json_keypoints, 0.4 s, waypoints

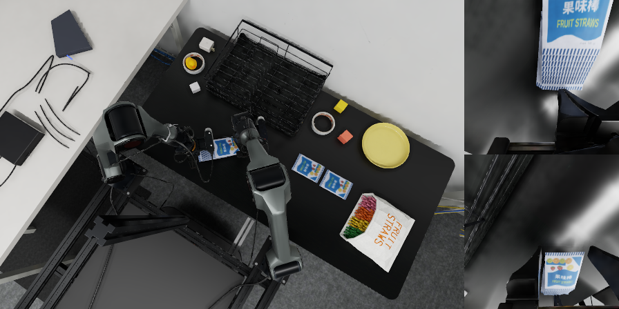R 308 0 35, -1 -1 -100, -79 -62 2, 84. L 191 139 18, 5 -6 -100, -79 -61 0, 0. Camera 54 -104 1081, 18 11 -98, 48 -88 0
{"right": {"points": [309.6, 1.2, 155.3, 348.8, 31.7, 34.4, 266.9, -32.3, 36.4]}, "left": {"points": [184.6, 146.6, 137.2, 182.8, 133.3, 17.5, 198.7, 145.5, 17.6]}}

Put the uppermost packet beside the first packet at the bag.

{"right": {"points": [307.5, -0.7, 149.4, 347.3, 31.2, 28.7, 264.9, -33.7, 30.0]}, "left": {"points": [186.4, 144.0, 135.5, 183.7, 131.8, 15.8, 199.5, 144.0, 15.8]}}
